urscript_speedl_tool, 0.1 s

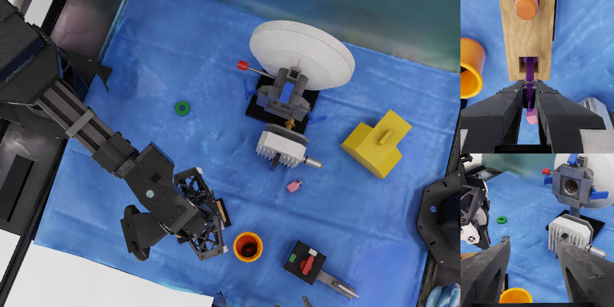R 96 642 -101, -23 8 97, 97 0 23, 35. L -35 780 47, 15 99 7, -32 -2 95, 6. Camera 911, 0 98 20, 100 0 0

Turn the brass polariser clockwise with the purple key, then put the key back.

speedl(in_tool([0.000, 0.000, 0.000, 0.00, 0.00, 0.00]), a=5) # right
rq_move(124) # right
speedl(in_tool([-0.023, -0.001, -0.138, 0.00, 0.00, 0.00]), a=5) # left
rq_move(255) # left
